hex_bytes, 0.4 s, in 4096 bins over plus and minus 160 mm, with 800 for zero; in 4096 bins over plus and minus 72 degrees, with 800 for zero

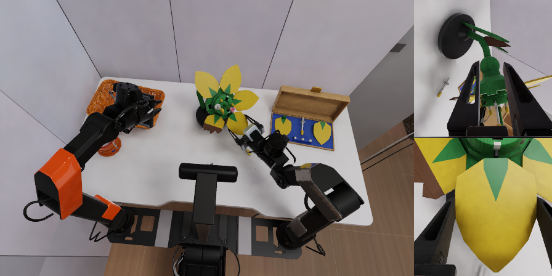R 124 722 436, -58 11 81, 75 -32 58, 74. L -154 652 465, 40 60 70, 12 -79 60, 23. Camera 889, 1 89 46, 100 -1 0

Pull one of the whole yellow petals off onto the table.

8157F08027FE80980560B61B88571B775751612C91
